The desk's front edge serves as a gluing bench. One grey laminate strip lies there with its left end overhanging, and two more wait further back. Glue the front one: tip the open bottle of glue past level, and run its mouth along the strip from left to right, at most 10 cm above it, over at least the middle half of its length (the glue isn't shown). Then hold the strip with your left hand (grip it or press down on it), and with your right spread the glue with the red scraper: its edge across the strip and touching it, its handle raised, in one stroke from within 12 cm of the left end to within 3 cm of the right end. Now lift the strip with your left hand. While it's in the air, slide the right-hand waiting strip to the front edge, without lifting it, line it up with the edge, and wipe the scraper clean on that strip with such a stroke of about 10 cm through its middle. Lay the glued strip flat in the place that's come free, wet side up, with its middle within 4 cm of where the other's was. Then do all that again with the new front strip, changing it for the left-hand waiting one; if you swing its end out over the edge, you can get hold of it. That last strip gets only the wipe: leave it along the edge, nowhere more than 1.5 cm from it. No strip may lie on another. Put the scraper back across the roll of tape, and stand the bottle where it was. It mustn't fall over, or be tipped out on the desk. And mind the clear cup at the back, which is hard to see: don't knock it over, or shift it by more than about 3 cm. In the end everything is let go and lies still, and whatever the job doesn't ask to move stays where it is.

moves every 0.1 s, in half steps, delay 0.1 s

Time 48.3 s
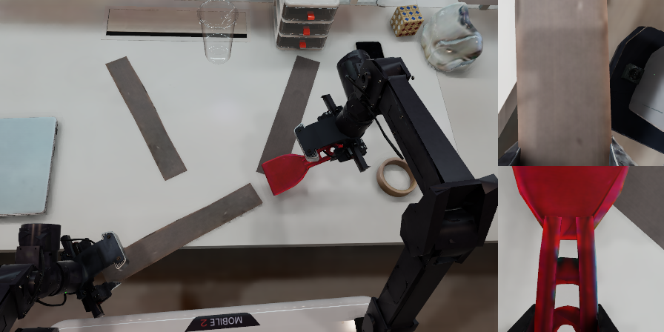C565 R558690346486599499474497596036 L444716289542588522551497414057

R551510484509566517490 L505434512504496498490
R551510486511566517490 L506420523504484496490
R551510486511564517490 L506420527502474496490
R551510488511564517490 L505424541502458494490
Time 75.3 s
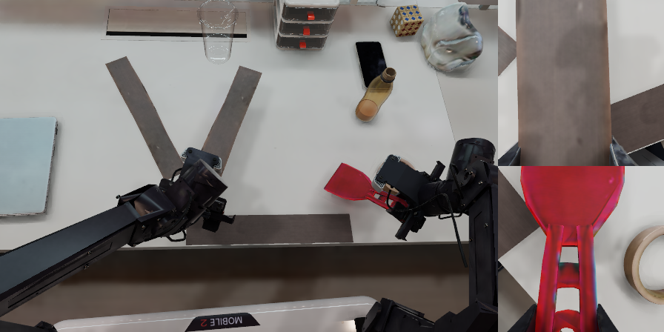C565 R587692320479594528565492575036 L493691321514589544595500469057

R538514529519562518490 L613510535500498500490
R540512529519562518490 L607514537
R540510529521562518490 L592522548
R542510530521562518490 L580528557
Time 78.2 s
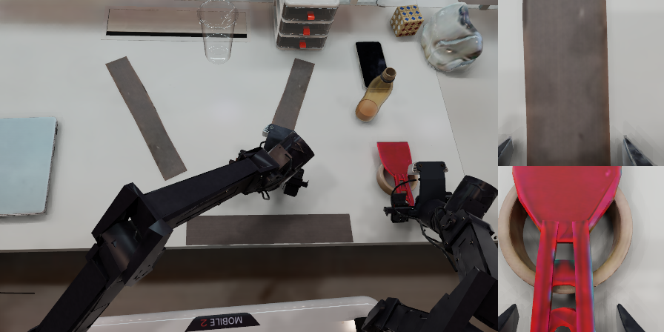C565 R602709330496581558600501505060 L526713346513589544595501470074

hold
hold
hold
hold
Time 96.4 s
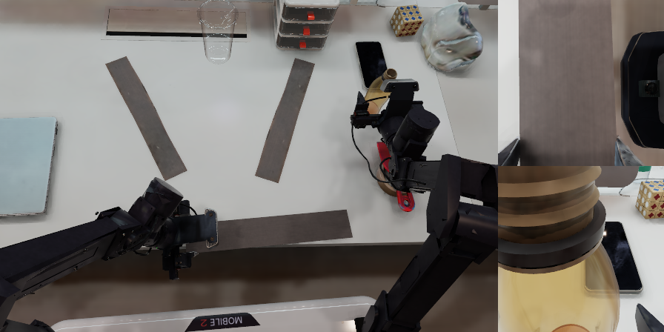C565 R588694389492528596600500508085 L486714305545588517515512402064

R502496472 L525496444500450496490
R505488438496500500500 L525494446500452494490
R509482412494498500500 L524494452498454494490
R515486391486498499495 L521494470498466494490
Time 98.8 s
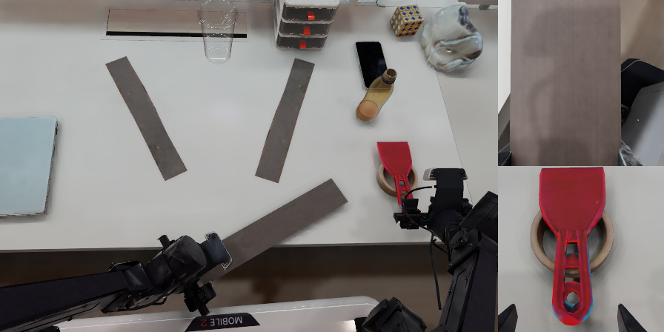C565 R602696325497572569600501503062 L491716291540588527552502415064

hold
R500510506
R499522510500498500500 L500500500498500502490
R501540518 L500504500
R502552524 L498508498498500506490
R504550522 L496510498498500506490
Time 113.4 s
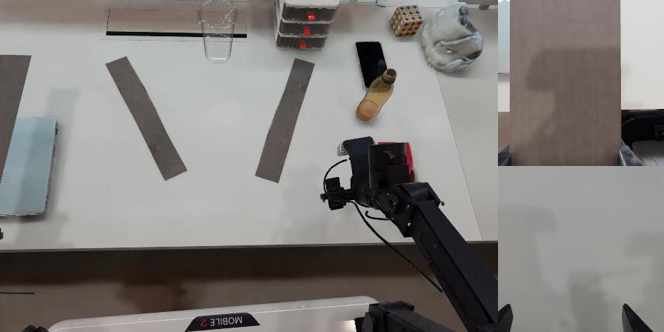C565 R558699334490589545597500522069 L395674300497590544600501503064

R369500531498492498500
R367498531498492498500
R367500529498492500505
R367502527496492500505
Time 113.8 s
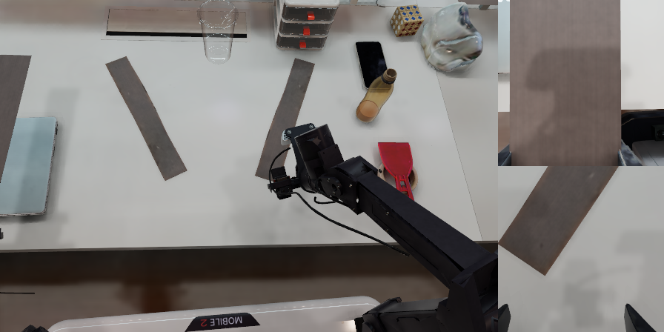C565 R535699339487589543595500530072 L395674300497590544600501503064

R367504525496490498506
R369502525496490498500
R370502523496490498500
R370504523496490496500
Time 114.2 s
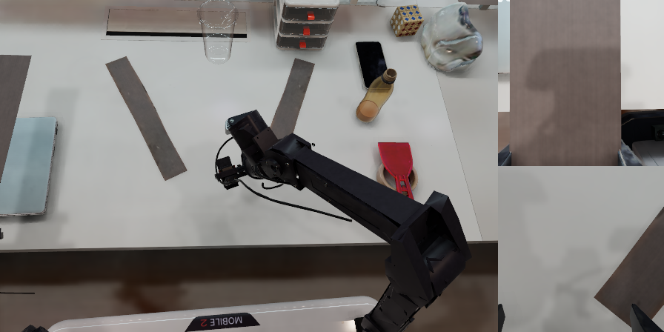C565 R505700345483591539592501538078 L395674300497590544600501503064

R370504523496488496505
R372504524494488496505
R388510521494490496506
R401518514494490496500
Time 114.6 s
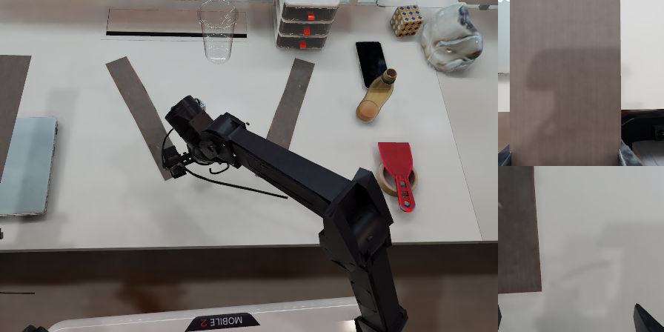C565 R482701351481591536589501545083 L395674300497590544600501503064

R435532505496492496500
R460540501496494498500
R484534501
R494524502
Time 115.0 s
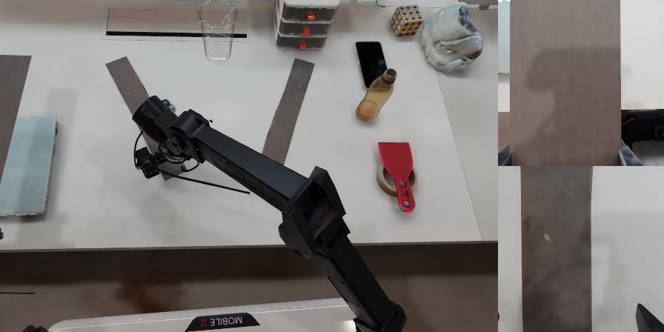C565 R470709352482593532587500549085 L395674300497590544600501503064

R498508500
hold
hold
hold
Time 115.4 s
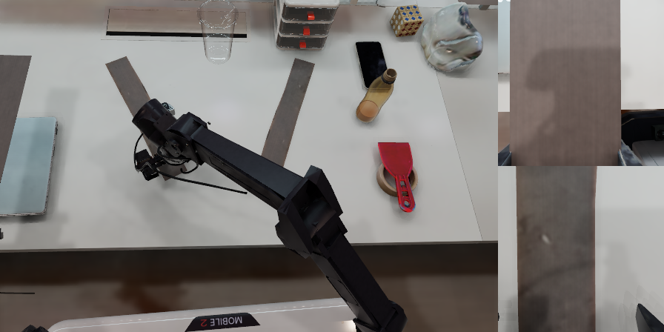C565 R470711352481593533587501549085 L395674300497590544600501503064

hold
R494502498
R490504495
R487508493
R489508493
R492508497
R496510502
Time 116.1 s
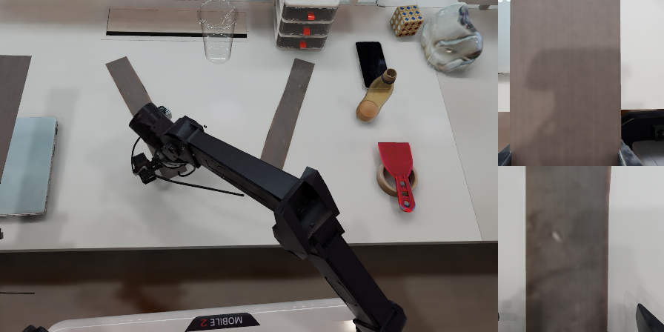C565 R468712351481593532587501550085 L395674300497590544600501503064

R498510502
R500512500
R502512500
R502512500
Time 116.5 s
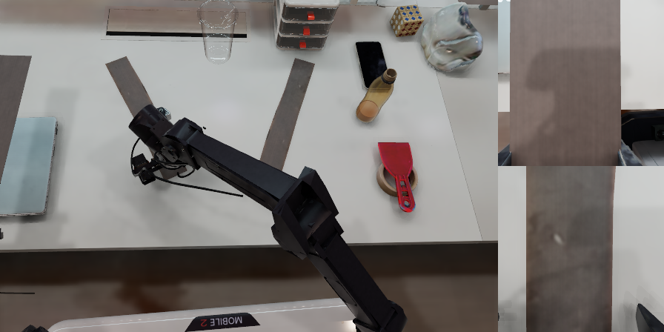C565 R468714351480593532587501550085 L395674300497590544600501503064

R500512500
R500512502
R500514502
R502516500
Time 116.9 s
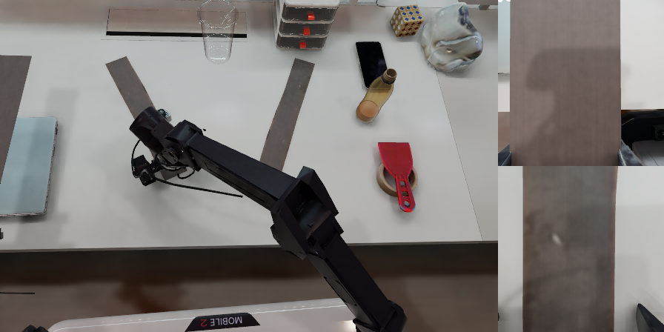C565 R467715351480592533587501550085 L395674300497590544600501503064

R502518498
R500500500500500500500
R500500500
hold
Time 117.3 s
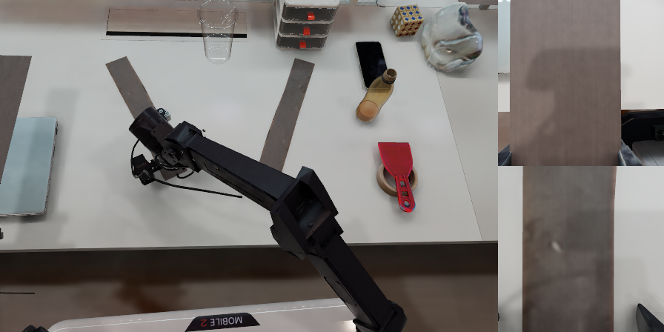C565 R467715352480592535587500549085 L395674300497590544600501503064

hold
R502506498
R502510498
R502510498500500500460
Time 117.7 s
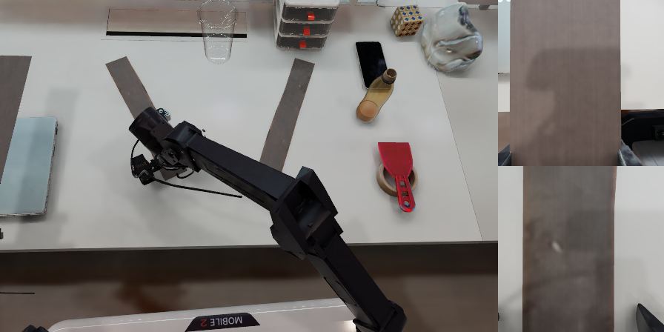C565 R467715352480592535587500549085 L395674300497590544600501503064

R502510500500500500460
R504510496498500498466
R504510494496500498483
R504510494496500498484
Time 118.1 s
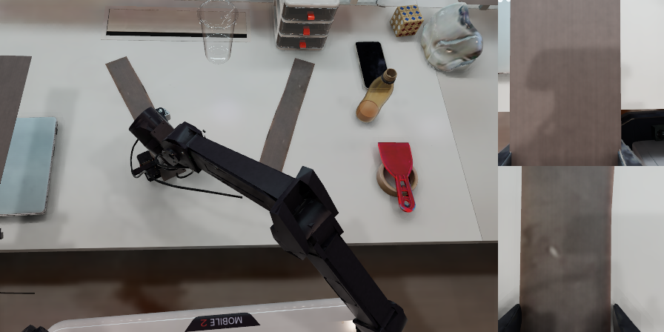C565 R467715353479591536587501549056 L395674300497590544600501503064

R504510494496500498484
R504510494
R504508494
R504508494
R504508494
R504508494
R504508496
R504506496
R504506496
R517504489496496496509
R531500485494494496500
R558500475493486493500
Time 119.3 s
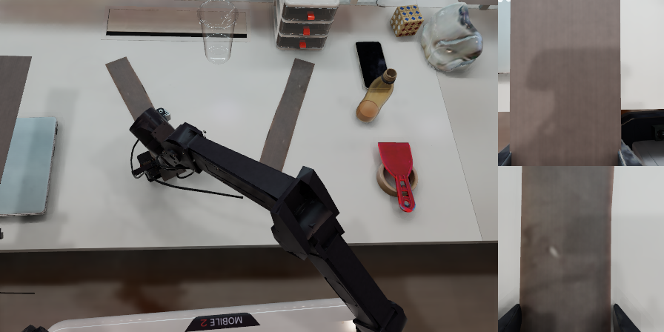C565 R467715352479591536587501550057 L395674300497590544600501503064

R579500472493480493500
R588500473495478494500
R588500477498476496500
R584500475500472496500
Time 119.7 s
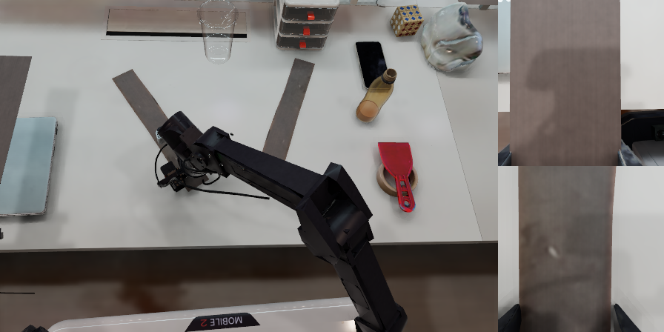C565 R483715345477593527579501561057 L395674300497590544600501503064

R585500473502468496500
R585500469502464496500
R583498467502462496500
R579498462502460496500
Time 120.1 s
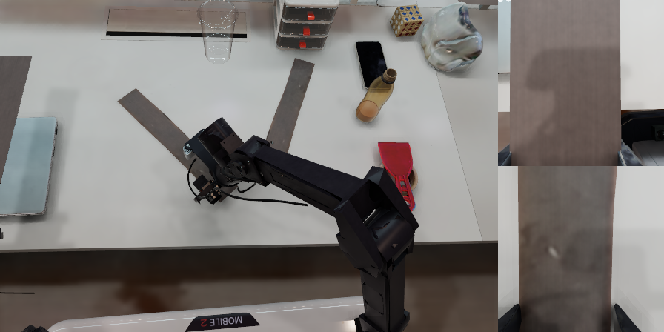C565 R499715339473594521565502576057 L395674300497590544600501503064

R578500456504456496500
R572500450504452496500
R567498445504450496500
R559498437502446496500
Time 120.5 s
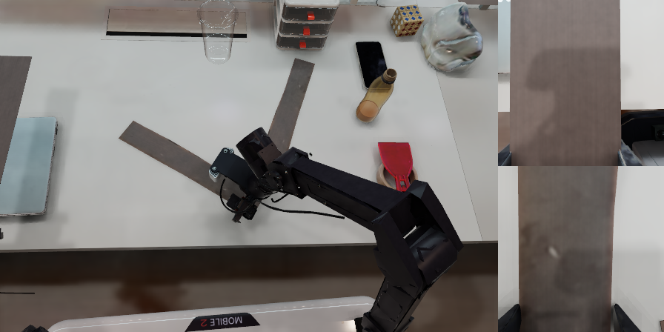C565 R513715329469594513542501591057 L395674300497590544600501503064

R554498430502444496500
R546498428502444498500
R538498429504446498500
R527498446502458496500
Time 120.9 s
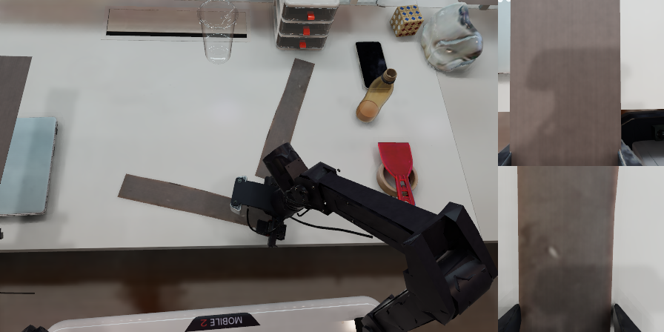C565 R521715318467594504515501599057 L395674300497590544600501503064

R517498463502470494500
R507498483504484496500
R502498494504492498500
hold
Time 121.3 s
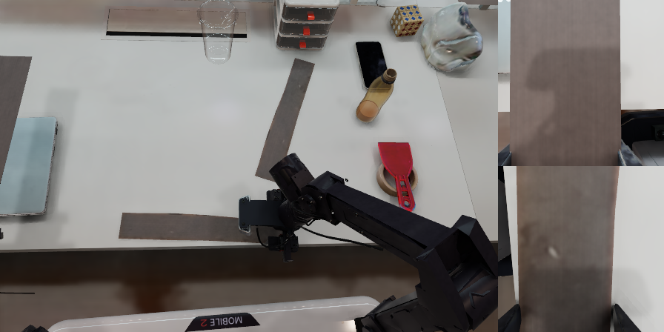C565 R524715311469595498499501600057 L395674300497590544600501503064

hold
hold
hold
hold
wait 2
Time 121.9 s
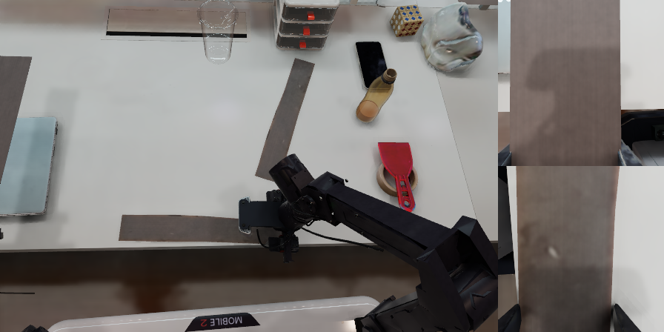C565 R525715311469595498498501600057 L395674300497590544600501503064

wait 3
R500498502
hold
R500498500500498500500
R498498498500496500500
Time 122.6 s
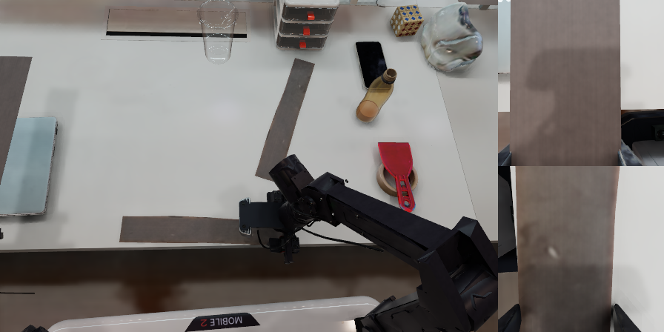C565 R525715311470595498498501600057 L395674300497590544600501503064

R498500498500494500500
hold
hold
hold
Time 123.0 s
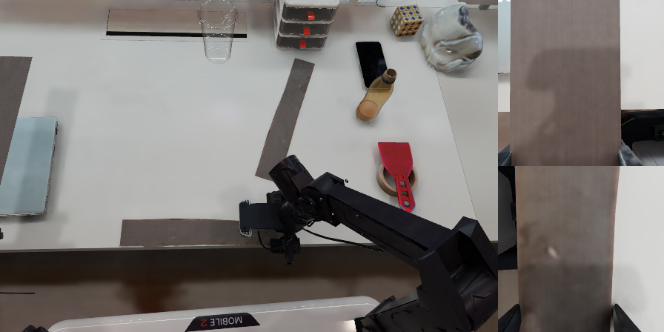C565 R525715310471596498496501600057 L395674300497590544600501503064

R496498500
R496498500
hold
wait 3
R498498502500500502527
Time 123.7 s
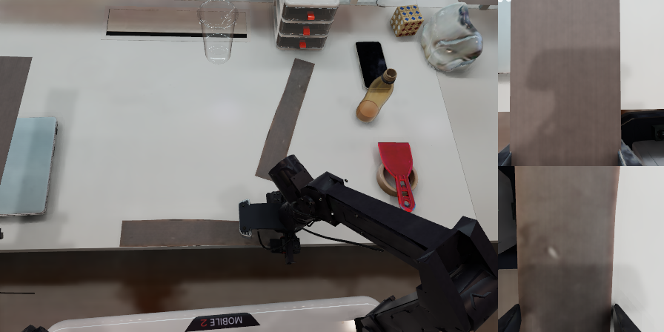C565 R525715310471596497495501600057 L395674300497590544600501503064

R498498500500500502527
R498500502502500502518
hold
hold
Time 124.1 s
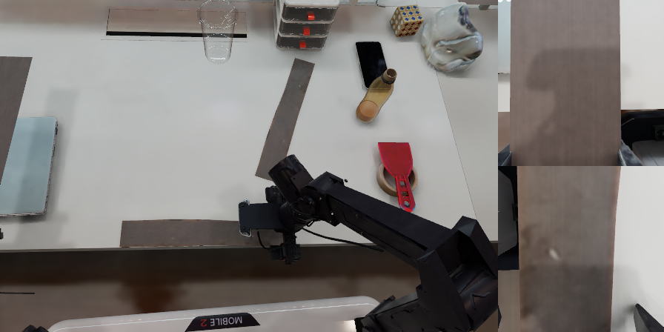C565 R525715310470595497495501600083 L395674300497590544600501503064

hold
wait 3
R500486500
R500474500
R508448501500504500500
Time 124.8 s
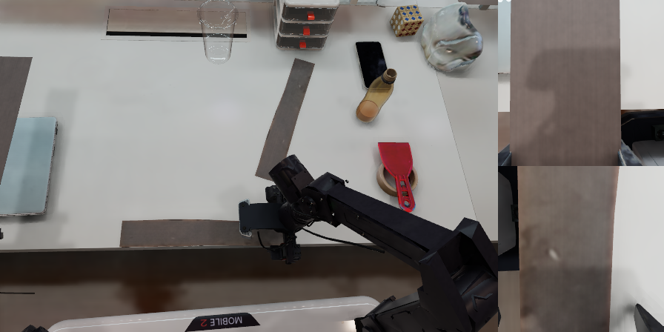C565 R525713310469595498495500600083 L395674300497590544600501503064

R516432501500508502500
R540438505504522504500
R562454507503534506500
R585474511507548509495
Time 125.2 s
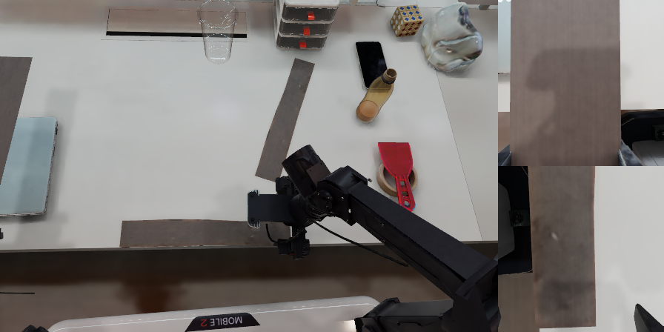C565 R531701312466594505506497600083 L395674300497590544600501503064

R597486514509556513495
R601492516511560513494
R599492520513560515500
R601490522513560515495
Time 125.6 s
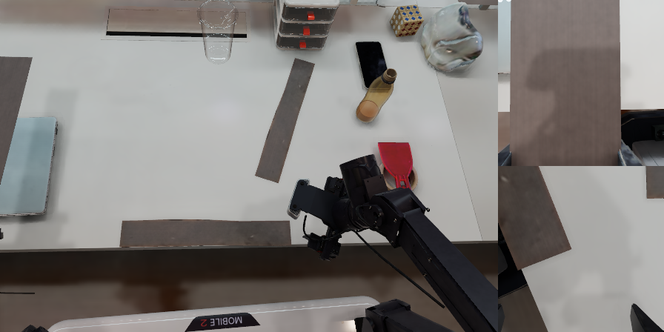C565 R550699314464590525543492590077 L395674300497590544600501503064

R601490522513560515500
R601490522515558515495
R601490520515558517500
R601490522515558517495
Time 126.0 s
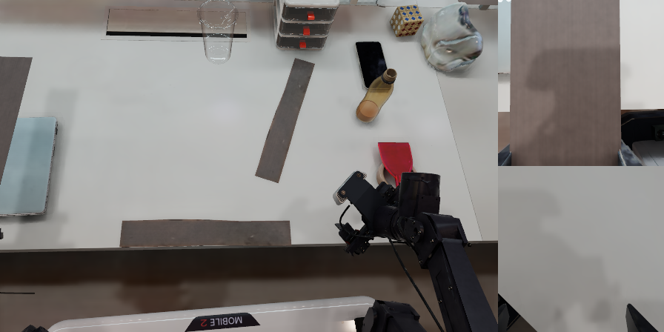C565 R570698317470584546575491565071 L395674300497590544600501503064

R601490522515558515500
R603488522515558515495
R605488523515558515500
R595490522513554515495
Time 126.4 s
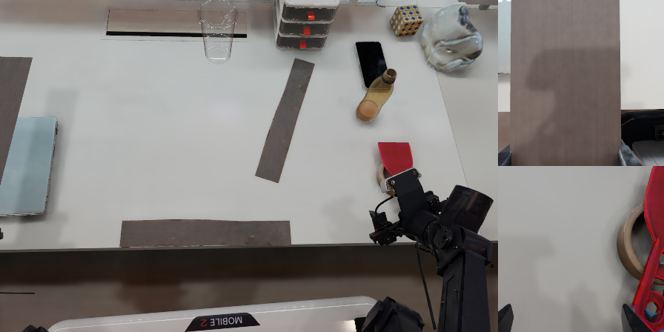C565 R589696321484577562595495531066 L395674300497590544600501503064

R585490519513548513500
R561492515511534509500
R541494511507522507500
R519496508504512504500
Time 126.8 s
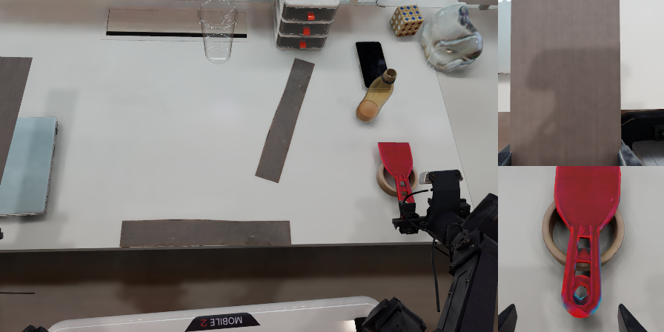C565 R601696323495573568600500507063 L395674300497590544600501503064

R508496505502506502500
R506496504
R506496504
R506496504
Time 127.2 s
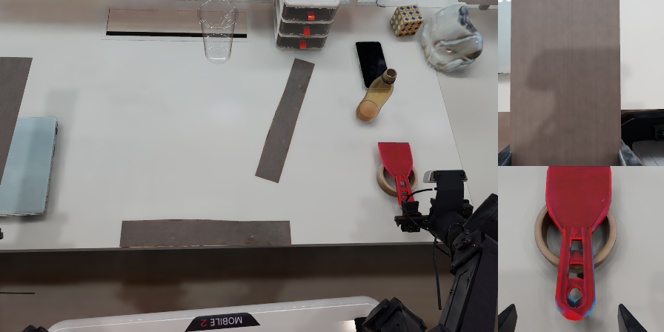C565 R601695323495573569600501505063 L395674300497590544600501503064

R506496504
R504496502
R504498502
hold
hold
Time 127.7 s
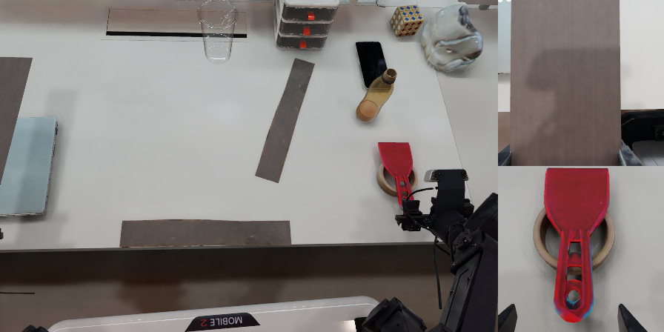C565 R602695324496572569600501505063 L395674300497590544600501503064

hold
hold
hold
R500510504
R499520510
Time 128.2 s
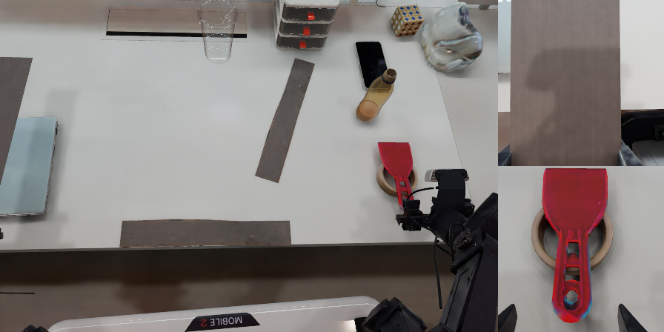C565 R602695324497572569600500504063 L395674300497590544600501503064

R500540520
R500556526502502500500
R500554524
R502544520
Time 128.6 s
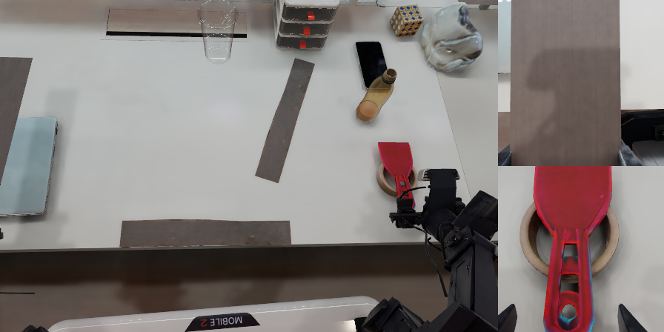C565 R602705328496573569600501504063 L395674300497590544600501503064

R503528514
R501518508
R500508504
R498506500
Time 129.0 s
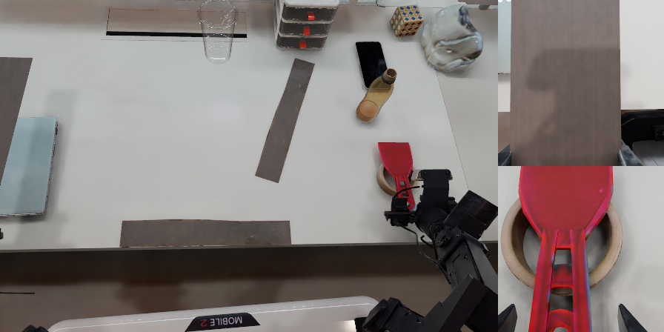C565 R603708330498571570600500503063 L395674300497590544600501503064

R496504498498500500460
R496504498498500500460
R496504496498500502470
R496504496500500502484
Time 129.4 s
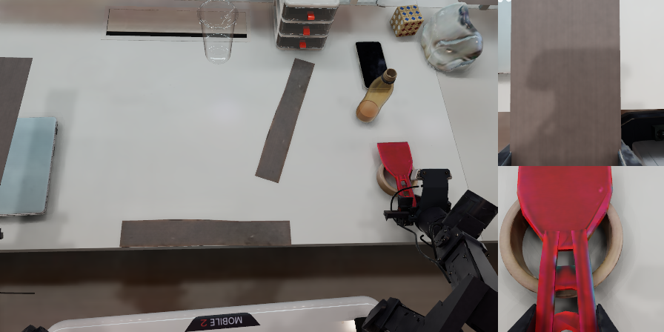C565 R603708330498572570600500503036 L395674300497590544600501503064

R496504496500500502484
R496504498500500500484
R496504498
R498504498
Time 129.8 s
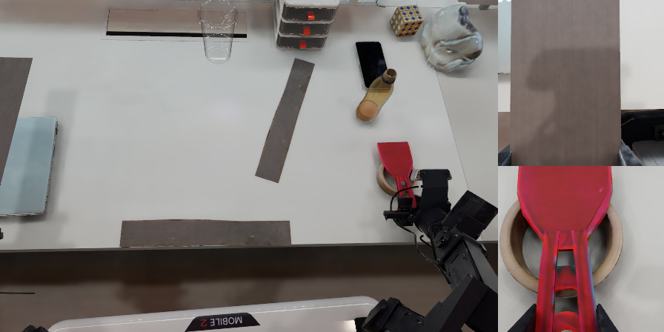C565 R603708330498571570600500503036 L395674300497590544600501503064

R498490494
R499476492
R487450489496494498490
R477428488496488496490
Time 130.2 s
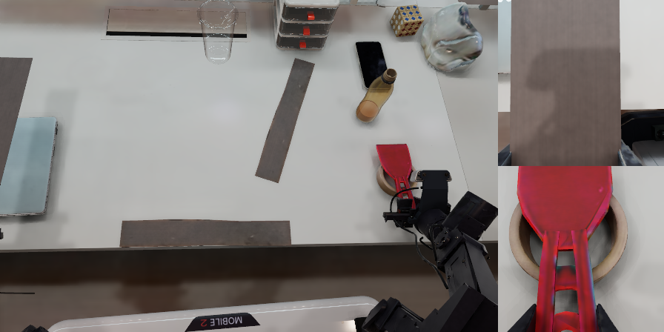C565 R601705328497573569600501503036 L395674300497590544600501503064

R443436481493474489490
R412456477485460485490
R390472475482450480490
R384476474480446478490
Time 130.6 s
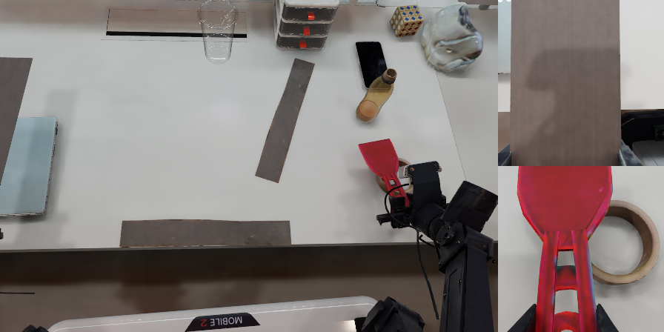C565 R586695324488578562596494526036 L395674300497590544600501503064

R380478476480446476490
R380478476480446476490
R382478476480446476490
R381480478480448476490
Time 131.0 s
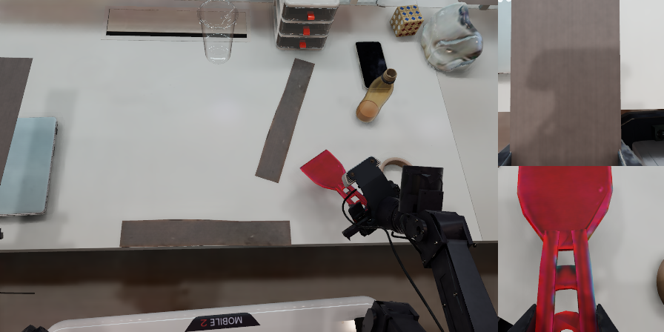C565 R562691319479588543577488563036 L395674300497590544600501503064

R381480478482448476490
R381478478484450477490
R381476480484450479490
R381478480482448478490
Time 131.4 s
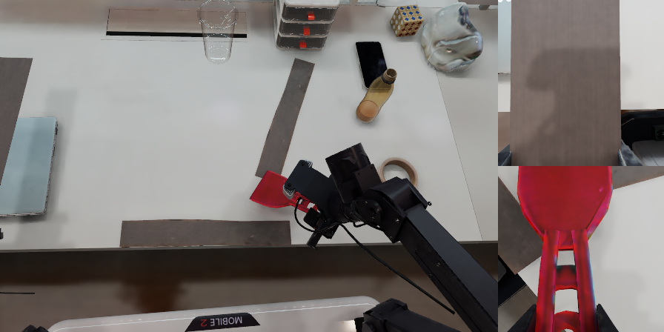C565 R539687315480595523547489587036 L395674300497590544600501503064

R381478478482446478490
R382478476482444476490
R390484477484448479490
R401492480484452481490
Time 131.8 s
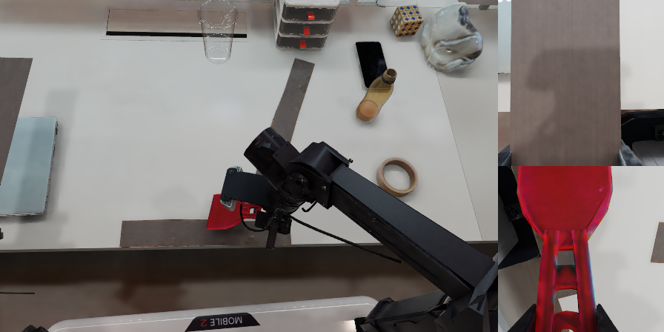C565 R518684312487599507518495598036 L395674300497590544600501503064

R441510485489468487490
R475522490495484494490
R494514496498494498490
R496504502
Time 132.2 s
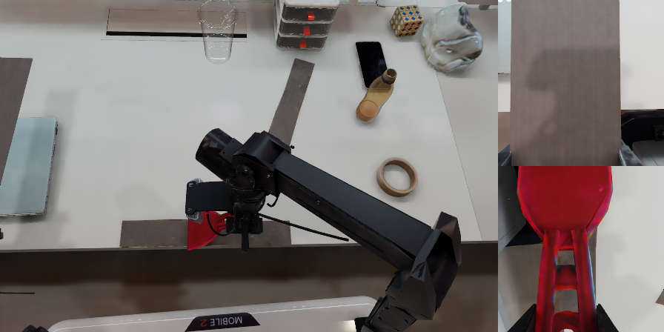C565 R508686310494600498500502600036 L395674300497590544600501503064

R496500502
R496498502
R496498502
hold
R496498500
